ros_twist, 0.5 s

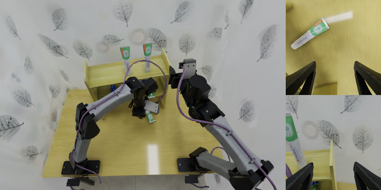R 317 -193 445, 99 17 -2, 17 -98 -6, 59. L 243 -28 184, 2 -9 -100, -98 21 -4, 59. Camera -183 -42 959, 57 1 -82, -2 -100 -2

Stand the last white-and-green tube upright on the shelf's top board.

right_twist: {linear: {x: 0.000, y: 0.000, z: 0.000}, angular: {x: 0.00, y: 0.00, z: 0.00}}
right_gripper: {position: 0.060}
left_twist: {linear: {x: 0.028, y: -0.036, z: -0.070}, angular: {x: 0.26, y: -0.23, z: -0.63}}
left_gripper: {position: 0.060}
